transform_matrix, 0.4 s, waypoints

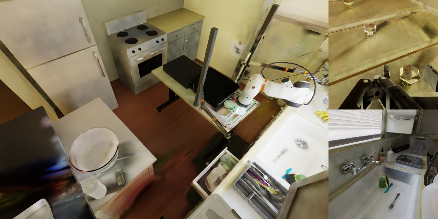R 256 654 28, 41 42 -81, -2 89 45, 58. Camera 283 -1214 1348, -49 39 -78, 63 78 0
matrix: -0.910 -0.022 0.413 0.256 0.168 0.892 0.419 0.654 -0.378 0.451 -0.808 0.028; gripper: 0.058

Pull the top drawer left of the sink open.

matrix: -0.912 -0.016 0.411 0.257 0.172 0.893 0.417 0.655 -0.374 0.450 -0.811 0.031; gripper: 0.057
